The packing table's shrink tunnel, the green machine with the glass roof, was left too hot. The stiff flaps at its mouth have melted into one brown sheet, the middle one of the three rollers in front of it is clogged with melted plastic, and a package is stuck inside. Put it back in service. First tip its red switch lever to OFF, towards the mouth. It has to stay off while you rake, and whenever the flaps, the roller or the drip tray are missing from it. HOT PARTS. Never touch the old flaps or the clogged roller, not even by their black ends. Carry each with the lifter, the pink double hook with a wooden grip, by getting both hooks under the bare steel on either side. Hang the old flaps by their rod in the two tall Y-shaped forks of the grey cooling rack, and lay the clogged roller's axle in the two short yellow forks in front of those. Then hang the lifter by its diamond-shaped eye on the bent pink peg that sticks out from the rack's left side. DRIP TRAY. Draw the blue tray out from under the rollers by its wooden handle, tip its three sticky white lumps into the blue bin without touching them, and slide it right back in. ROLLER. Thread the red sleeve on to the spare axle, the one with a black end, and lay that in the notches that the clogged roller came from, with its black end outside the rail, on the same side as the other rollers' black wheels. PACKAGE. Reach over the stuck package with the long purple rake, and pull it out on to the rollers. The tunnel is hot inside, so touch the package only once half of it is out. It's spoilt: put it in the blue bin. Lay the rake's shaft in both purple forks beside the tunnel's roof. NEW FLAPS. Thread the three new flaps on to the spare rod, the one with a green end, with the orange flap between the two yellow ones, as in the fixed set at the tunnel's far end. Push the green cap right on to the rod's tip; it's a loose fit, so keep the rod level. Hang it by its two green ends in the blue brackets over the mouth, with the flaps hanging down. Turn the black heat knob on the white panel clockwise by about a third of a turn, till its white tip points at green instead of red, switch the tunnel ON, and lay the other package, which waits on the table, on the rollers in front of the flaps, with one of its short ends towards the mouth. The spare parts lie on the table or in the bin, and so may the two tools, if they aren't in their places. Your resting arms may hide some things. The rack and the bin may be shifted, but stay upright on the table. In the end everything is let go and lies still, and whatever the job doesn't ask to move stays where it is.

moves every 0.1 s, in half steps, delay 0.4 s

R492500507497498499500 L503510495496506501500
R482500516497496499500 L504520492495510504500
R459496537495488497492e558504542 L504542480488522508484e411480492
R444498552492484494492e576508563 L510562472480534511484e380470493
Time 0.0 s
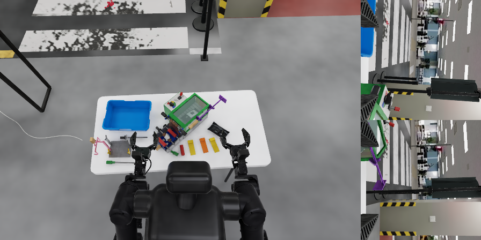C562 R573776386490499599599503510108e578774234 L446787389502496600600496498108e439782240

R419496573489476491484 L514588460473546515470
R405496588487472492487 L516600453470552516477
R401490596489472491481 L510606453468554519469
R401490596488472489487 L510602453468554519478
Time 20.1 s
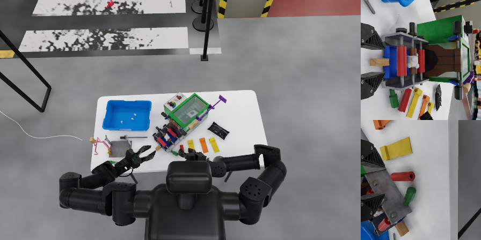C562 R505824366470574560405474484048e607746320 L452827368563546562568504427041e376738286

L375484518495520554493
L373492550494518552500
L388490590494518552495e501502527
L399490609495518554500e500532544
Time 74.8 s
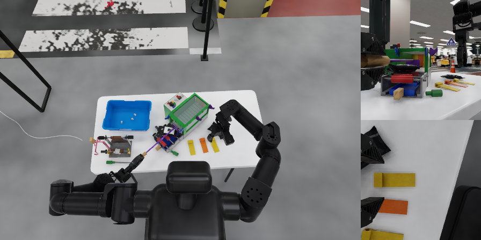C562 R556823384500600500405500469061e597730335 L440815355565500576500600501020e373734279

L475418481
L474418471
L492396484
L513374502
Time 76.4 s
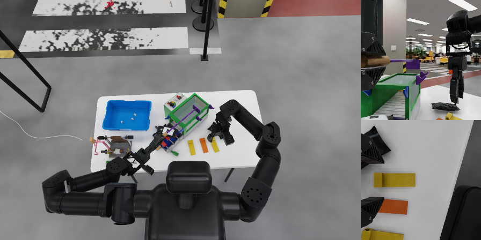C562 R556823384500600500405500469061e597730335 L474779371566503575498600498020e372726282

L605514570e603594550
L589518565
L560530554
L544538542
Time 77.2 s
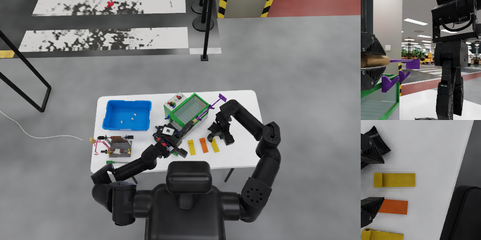C562 R556823384500600500405500469061e597730335 L519788398566502575499600499020e405770302

L504486505
L503484503
L503486503
L501486504
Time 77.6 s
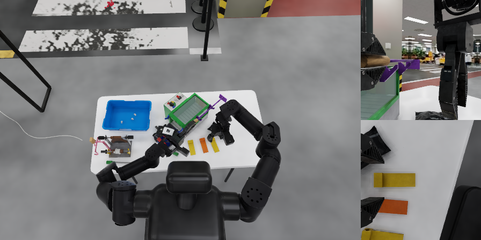C562 R556823384500600500405500469061e597730335 L521794401566502575498600499020e409772304

L501488504
L501492502
L501494502
hold
hold
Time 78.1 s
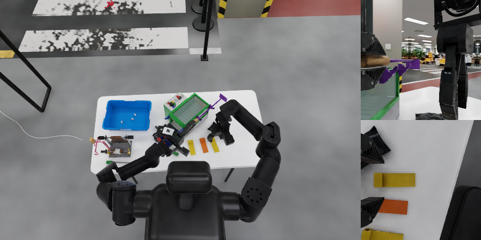C562 R556823384500600500405500469061e597730335 L521794401566501575499600499020e409772304

hold
hold
L501510497
L501518496502498499490
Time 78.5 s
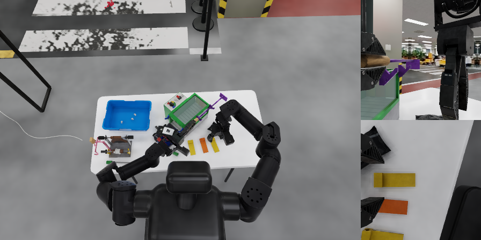C562 R556823384500600500405500469061e597730335 L521793402566501575499600500020e409772304

L501528496
L500536494
L499530496
L499526496
L501516496498500501519
L501510496498500501519
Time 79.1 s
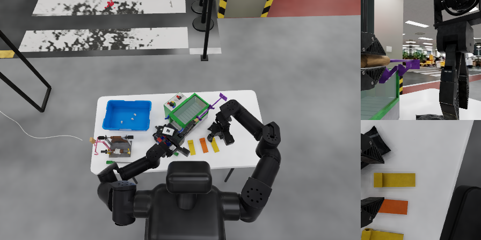C562 R556823384500600500405500469061e597730335 L521795402565499576500600501020e410773304

L501508496498502501516
L499510496498500501506
L497510499
L499508498
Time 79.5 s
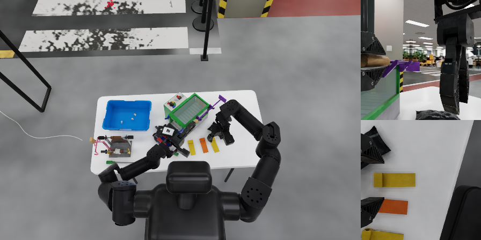C562 R556823384500600500405500469061e597730335 L521797402565499576500600501026e411773304

L501506497
L499504498
hold
hold
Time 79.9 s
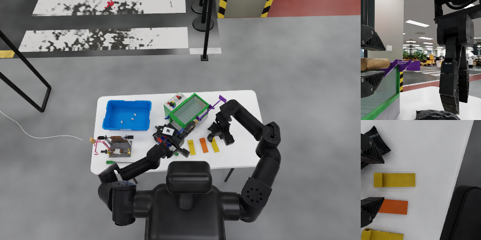C562 R556823384500600500405500469061e597730335 L521798402565499576500600501037e411773303

hold
hold
L492502488
L482502478
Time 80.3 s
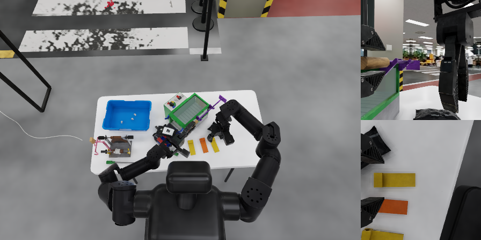C562 R556823384500600500405500469061e597730335 L521798401565500576500600501037e411773303

L460502456
L446498438
L432502428483502499507
L427500427466502501507
L415492435446502503518
L412492438432504504515
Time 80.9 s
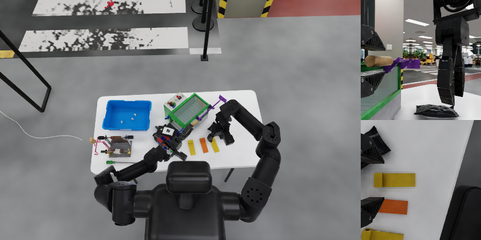C562 R556823384500600500405500469061e597730335 L515799395565500576499600500037e404771299

L403482469430504504523
L399484495430504504517
L397482534432504506524
L395490558432502506517
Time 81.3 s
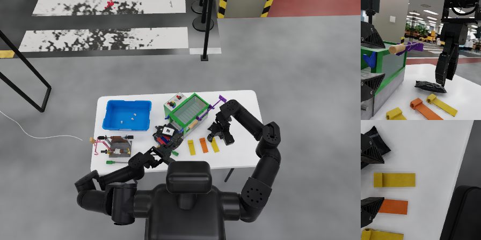C562 R556823384500600500405500469061e597730335 L501802382566521572498596474046e389761291

L411500586432500506524e541536566
L430512599432500504517e576560601
L455516606437498502521
L463520605442496504514
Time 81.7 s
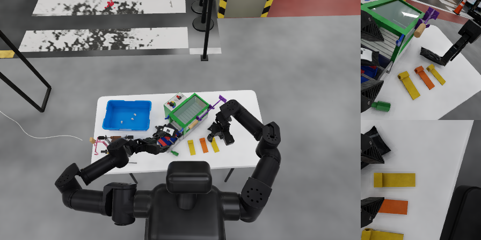C562 R556823384500600500405500469061e597730335 L482803375567558545492567426070e378743291

L481514576459496503513
L485508556475496502507
L489504529490498501500
L496500514
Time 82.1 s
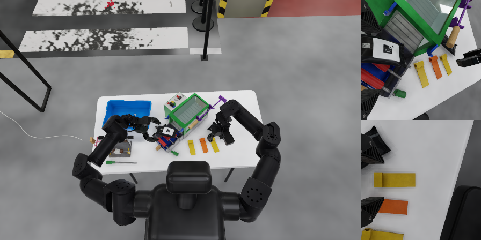C562 R556823384500600500405500469061e597730335 L467807392565576504488516402097e393751311

L497498503
hold
hold
hold
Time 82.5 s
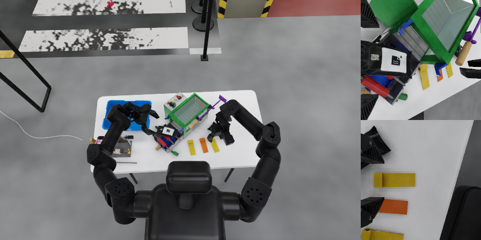C562 R556823384500600500405500469061e597730335 L465809401564576493489500401107e406751325

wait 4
L506508500501502502500
L512518498500506506500
L527542493501510510500
L537558490502514512500
L539560489501512508500
L535550492502508506500
L523538494
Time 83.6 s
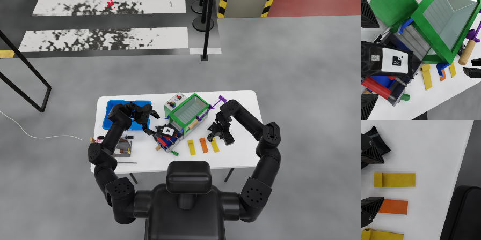C562 R556823384500600500405500469061e597730335 L466812401561578492486500401107e408751326

L519528494
L509518495
L505510496
L501504497
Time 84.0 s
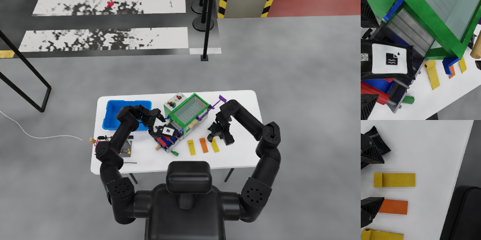C562 R556823384500600500405500469061e597730335 L473822399556582489479501402107e415753329

L501504497
L501504497
L501504497
hold
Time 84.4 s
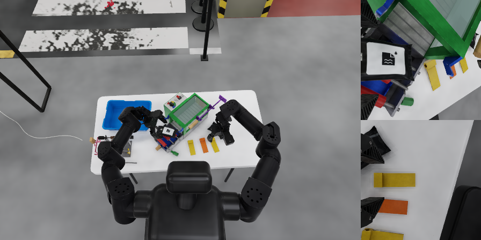C562 R556823384500600500405500469061e597730335 L475825399556582488479501402107e416754329

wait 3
L500500500500500500460
L500500500500500500460
L500500500500500500460
L500500500500500500460
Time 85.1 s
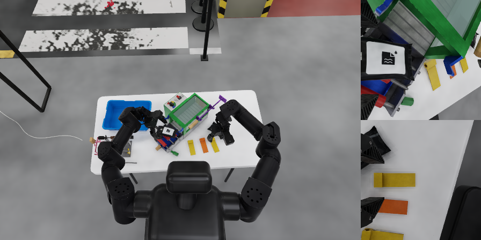C562 R556823384500600500405500469061e597730335 L475825398556582488479501402107e416754329

L500500500500500500460
L500500500498500501467
L499502498498500501473
L499502498500500500473
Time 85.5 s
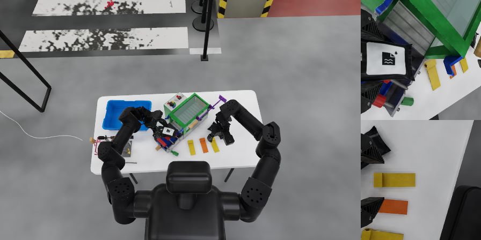C562 R556823384500600500405500469061e597730335 L475825398556582488479501402067e416754329

L497500499500500500473
L498500501
L498488501
L498474501
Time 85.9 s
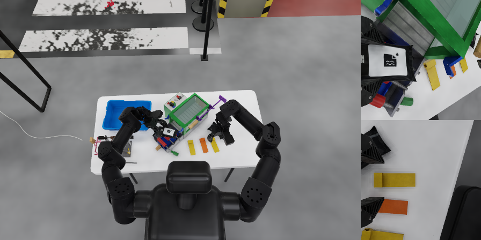C562 R556823384500600500405500469061e597730335 L475825399556582488479500402057e417754329

L480454521
L465440541
L446434528503482501490
L436436498501466504490
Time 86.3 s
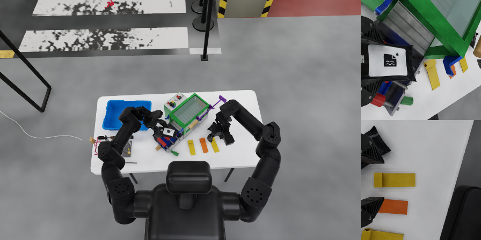C562 R556823384500600500405500469061e597730335 L475824398556582488479499402057e416754329

L418446475498452507490
L414452469497440509490
L398470511497434511490
L390486551499432511490
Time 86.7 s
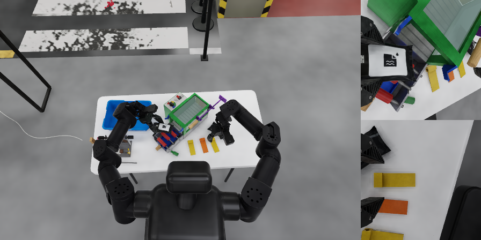C562 R556823384500600500405500469061e597730335 L466814402555583492488498401057e410750328

L394508588497428511490
L404522605496426512490
L430534618497430509490
L439538621499432509490
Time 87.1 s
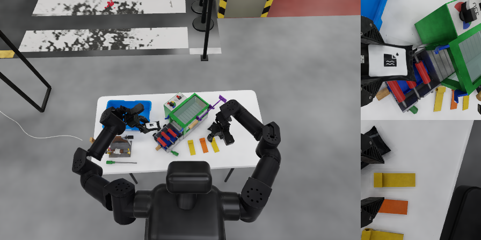C562 R556823384500600500405500469061e597730335 L448808400549587510527496404057e392747314

L463558586498452507490
L479572551499472503490
L488578521500486500490
L494572506
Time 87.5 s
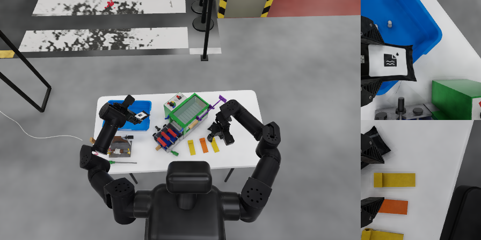C562 R556823384500600500405500469061e597730335 L428814420530591529571499430057e400748321

L498554501
L498540501
L497516505500500500515
L499500504500500500515
